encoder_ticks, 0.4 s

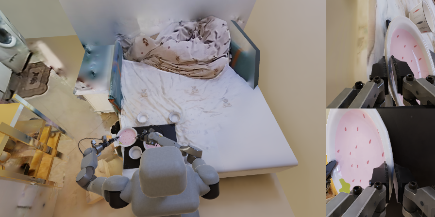R joints -26 87 -38 60 115 -12 30, 507 237 41, 30 61 -73, -21 -71 -68, 10. L joints 36 -44 16 -33 -82 28 54, 530 408 40, 59 -63 -51, 0 -63 78, 8. Camera -83 -5 1455, 54 -3 -84, -9 -100 -2
1753,3037,1613,2730,3357,1913,2385,10,2460,1552,2235,1676,1114,2368,2660,8

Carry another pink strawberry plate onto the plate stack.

1752,2997,1611,2811,3377,1941,2426,0,2485,1590,2214,1577,1086,2385,2606,0
